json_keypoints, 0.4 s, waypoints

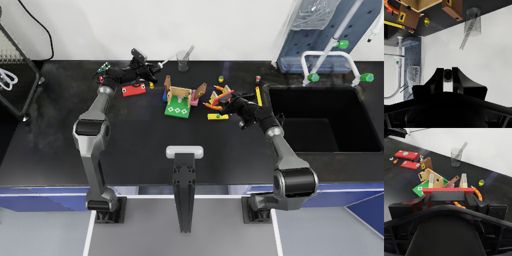R 387 -179 258, 73 44 -52, 51 -86 -1, 58. L 560 126 255, 62 -67 -41, 72 69 -3, 13. Camera -199 -12 1038, 50 -2 -87, -1 -100 2
{"right": {"points": [298.9, -231.8, 319.8, 367.1, -145.7, 257.8, 406.8, -212.4, 257.4]}, "left": {"points": [485.2, 206.4, 303.3, 571.6, 137.4, 254.0, 548.0, 114.8, 255.1]}}

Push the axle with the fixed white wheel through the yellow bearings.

{"right": {"points": [298.9, -232.0, 319.7, 377.6, -163.5, 257.7, 396.3, -195.1, 257.5]}, "left": {"points": [372.9, 150.8, 318.5, 426.0, 54.9, 268.8, 410.7, 44.5, 276.4]}}
